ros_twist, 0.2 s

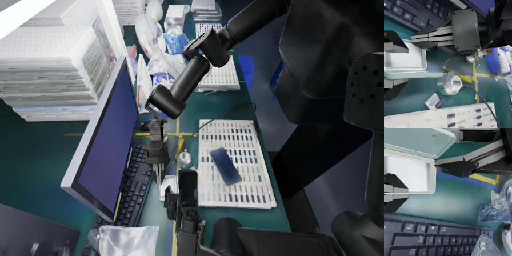R 455 162 32, 0 67 -74, 100 7 6, 2. L 387 215 68, 22 -71 -67, -97 -9 -22, 37. Camera 334 431 681, -1 -62 -78, -100 3 -1

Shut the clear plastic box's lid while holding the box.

right_twist: {linear: {x: 0.000, y: 0.000, z: 0.000}, angular: {x: 0.00, y: 0.00, z: 0.00}}
right_gripper: {position: 0.000}
left_twist: {linear: {x: 0.015, y: 0.000, z: -0.001}, angular: {x: -0.02, y: 0.18, z: 0.16}}
left_gripper: {position: 0.036}
